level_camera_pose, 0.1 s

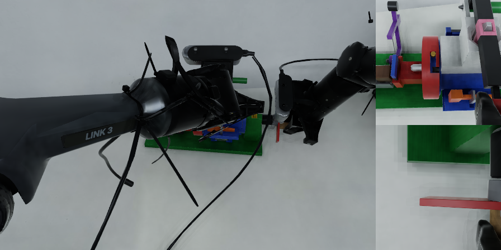R 197 510 480, -31 91 28, 15 -25 96, 15. L 38 390 419, 11 70 70, 99 -1 -15, 14. Camera 547, -4 72 69, 100 5 0
R549627370469591528515475596015 L510598355511570570599499485014

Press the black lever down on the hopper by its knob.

R549628367469591528514475596009 L509598355511570570599499485008
